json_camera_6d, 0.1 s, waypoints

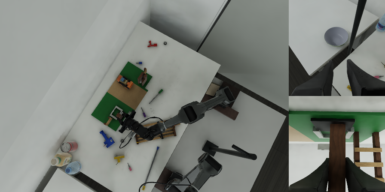R -146 117 1364, -73 -39 56, -55 83 -14, 22. L -17 550 1105, -73 34 59, -30 -94 17, 21. Camera 1440, 0 -17 -99
{"right": {"position": [-0.146, 0.117, 1.364], "rotation": [0.409, 0.413, 0.814, -0.546, 0.825, -0.145], "gripper": 0.022}, "left": {"position": [-0.017, 0.550, 1.105], "rotation": [-0.614, 0.055, -0.787, -0.298, -0.940, 0.166], "gripper": 0.021}}

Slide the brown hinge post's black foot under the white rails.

{"right": {"position": [-0.146, 0.116, 1.366], "rotation": [0.422, 0.410, 0.809, -0.542, 0.829, -0.137], "gripper": 0.036}, "left": {"position": [-0.017, 0.551, 1.105], "rotation": [-0.621, 0.060, -0.781, -0.296, -0.941, 0.164], "gripper": 0.022}}
